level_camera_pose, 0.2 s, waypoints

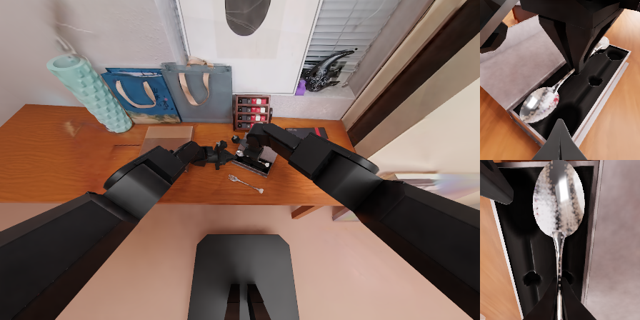R 66 612 366, 1 100 -2, 45 1 89, 4. L -22 616 370, 90 39 19, 21 1 -98, 0. Base. Camera 650, 0 86 50, 100 -1 0
R517653341501600498545501589004 L495654343590539519521501402000 B500500500

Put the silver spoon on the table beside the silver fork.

R515647339501600499546500589000 L494655342590540519520500402000
